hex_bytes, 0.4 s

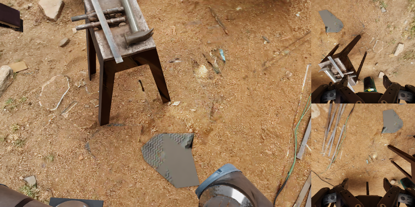R 341 321 280, 4 86 50, -100 2 5, 88. L -304 327 306, 3 88 47, -100 1 6, 88. Camera 529, -2 92 40, 100 2 0

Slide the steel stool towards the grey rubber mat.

82190C9D96A87B26900007E88929CF8B37AB8FD000
